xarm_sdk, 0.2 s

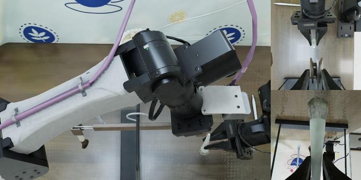R 141 -187 131, -2 77 -64, -99 -8 -6, 14. L 134 -135 287, 1 -45 -89, -100 -2 1, 15. Camera -83 -8 808, 48 1 -88, 2 -100 0
right.set_servo_cartesian([141.0, -186.9, 131.5, -174.3, 50.1, -81.2])
right.set_gripper_position(132)
left.set_servo_cartesian([134.2, -134.8, 287.4, 179.6, -26.5, -88.5])
left.set_gripper_position(138)

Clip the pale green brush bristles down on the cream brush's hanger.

right.set_servo_cartesian([135.0, -176.5, 142.5, -179.1, 56.4, -88.5])
right.set_gripper_position(0)
left.set_servo_cartesian([134.0, -132.3, 285.3, 180.0, -25.7, -88.7])
left.set_gripper_position(0)
